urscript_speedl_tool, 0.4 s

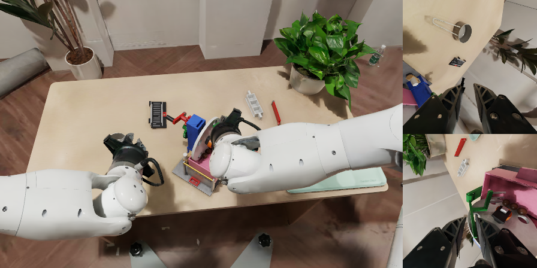R 49 619 426, -7 57 81, -37 74 -56, 19. L -179 614 375, -9 46 88, -65 -70 30, 19. Camera 816, 0 85 53, 100 0 0

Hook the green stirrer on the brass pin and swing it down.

speedl(in_tool([0.001, 0.023, 0.005, 0.01, -0.01, 0.00]), a=5) # right
rq_move(191) # right
speedl(in_tool([0.000, 0.000, 0.000, 0.00, 0.00, 0.00]), a=5) # left
rq_move(195) # left
